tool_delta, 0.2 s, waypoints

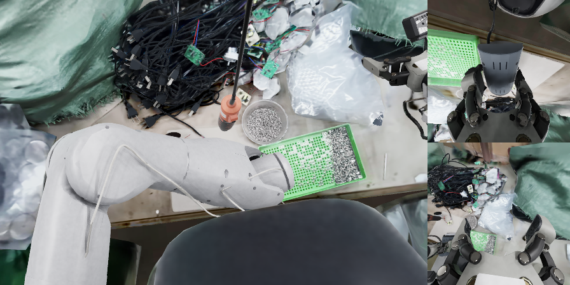R 331 683 307, -33 57 75, 91 -1 41, 121. L 86 957 63, 0 100 0, -92 0 -38, 63. Camera 1023, 0 98 18, 100 0 0

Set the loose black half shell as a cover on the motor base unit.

L500501504500500501459
